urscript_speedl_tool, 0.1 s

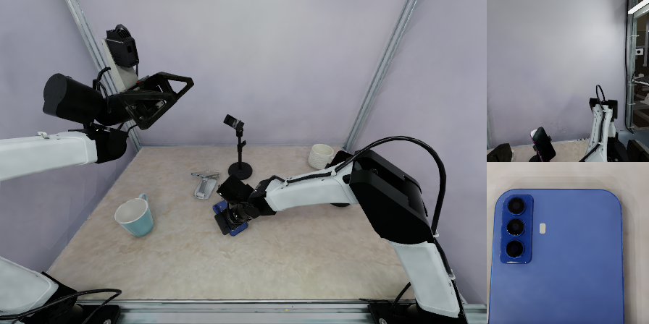R -40 560 372, -33 86 40, 80 2 60, 91. L -124 115 357, 95 -28 -10, -10 0 -99, 91. Camera 575, 0 64 77, 100 0 0

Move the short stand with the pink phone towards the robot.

speedl(in_tool([-0.041, 0.103, -0.072, 0.04, 0.13, 0.01]), a=5) # right
rq_move(0) # right
speedl(in_tool([0.000, 0.000, 0.000, 0.00, 0.00, 0.00]), a=5) # left
rq_move(1) # left
